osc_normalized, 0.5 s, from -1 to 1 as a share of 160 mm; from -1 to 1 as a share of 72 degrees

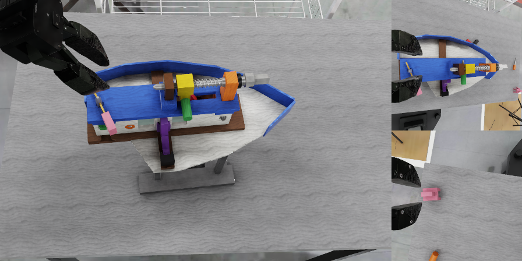R 333 -626 94, 0 -1 -100, 98 19 0, 28. L 488 77 321, 2 -50 -87, -100 -4 0, 36. Camera 153 3 867, 40 -10 -91, -6 -99 8

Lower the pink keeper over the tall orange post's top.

[-0.019, 0.029, -0.262, 0.006, 0.001, 0.005, 0.45, 0.000, 0.000, 0.000, 0.000, 0.000, 0.000, 0.28]
